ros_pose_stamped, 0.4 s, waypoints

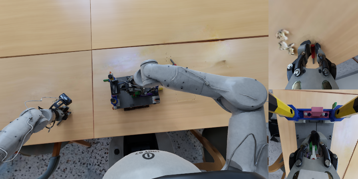R 401 65 155, -4 48 -87, 100 7 0, 15. L 317 450 15, 18 -18 -97, -70 -72 1, 14. Camera 238 32 909, 20 -2 -98, -9 -100 0
right_pose: {position: {x: 0.4012, y: 0.0653, z: 0.1550}, orientation: {x: -0.661, y: -0.707, z: -0.170, w: 0.185}}
right_gripper: {position: 0.0148}
left_pose: {position: {x: 0.3173, y: 0.4501, z: 0.0150}, orientation: {x: 0.919, y: -0.374, z: 0.117, w: 0.052}}
left_gripper: {position: 0.0136}

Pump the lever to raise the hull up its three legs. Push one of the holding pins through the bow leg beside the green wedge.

right_pose: {position: {x: 0.3985, y: 0.0653, z: 0.1393}, orientation: {x: -0.662, y: -0.708, z: -0.163, w: 0.185}}
right_gripper: {position: 0.0000}
left_pose: {position: {x: 0.3172, y: 0.4502, z: 0.0150}, orientation: {x: 0.919, y: -0.374, z: 0.118, w: 0.051}}
left_gripper: {position: 0.0000}
